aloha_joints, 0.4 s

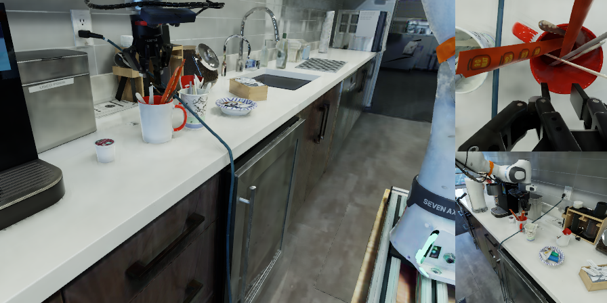R joints 14 29 -12 -80 3 108 12, 695 46 155, -4 -5 -100, 18 98 -6, 30. Camera 95 642 331, 47 -78 -41, -85 -53 5
[0.246, 0.513, -0.212, -1.402, 0.050, 1.885, 0.213, 0.34]

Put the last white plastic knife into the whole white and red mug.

[0.197, 0.468, -0.226, -1.342, 0.115, 1.818, 0.265, 0.34]
